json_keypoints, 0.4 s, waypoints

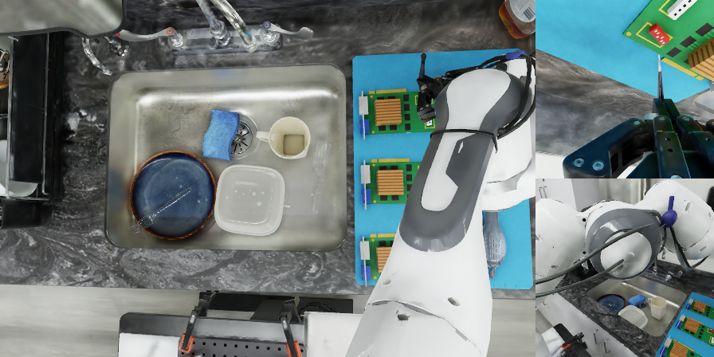R 685 -367 85, 52 38 -77, -60 80 -1, 4. Camera 444 -185 865, 8 13 -99, 2 -99 -13
{"arm": {"points": [622.4, -412.5, 176.7, 691.9, -377.0, 84.8, 677.4, -357.5, 84.6]}}

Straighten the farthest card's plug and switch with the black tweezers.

{"arm": {"points": [601.0, -420.8, 181.7, 668.5, -383.4, 89.3, 656.7, -367.3, 89.3]}}
